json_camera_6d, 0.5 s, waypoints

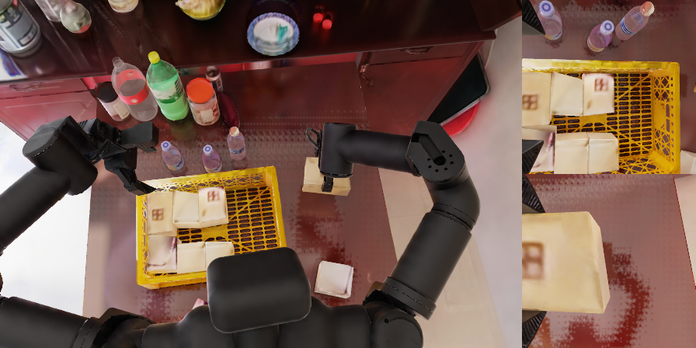R 200 3 1253, 2 37 93, -9 93 -37, 93. L -278 -4 1061, 35 31 88, 9 93 -37, 103. Camera 1313, -2 -37 -93
{"right": {"position": [0.200, 0.003, 1.253], "rotation": [0.995, 0.080, -0.055, -0.095, 0.926, -0.366], "gripper": 0.093}, "left": {"position": [-0.278, -0.004, 1.061], "rotation": [0.931, -0.205, -0.301, 0.086, 0.927, -0.365], "gripper": 0.103}}

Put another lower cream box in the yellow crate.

{"right": {"position": [0.151, -0.005, 1.202], "rotation": [0.935, 0.325, -0.140, -0.354, 0.871, -0.342], "gripper": 0.086}, "left": {"position": [-0.278, -0.004, 1.061], "rotation": [0.931, -0.205, -0.300, 0.086, 0.927, -0.365], "gripper": 0.103}}
